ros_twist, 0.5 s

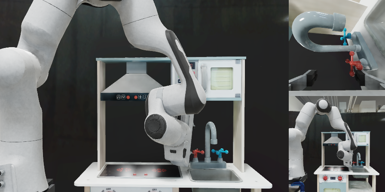R 494 278 106, 43 86 -26, -12 -23 -97, 73. Camera 389 -884 282, -5 100 -2, 100 5 0

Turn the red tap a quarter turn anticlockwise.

twist: {linear: {x: 0.026, y: -0.004, z: 0.000}, angular: {x: -0.04, y: -0.07, z: 0.18}}
gripper: {position: 0.074}
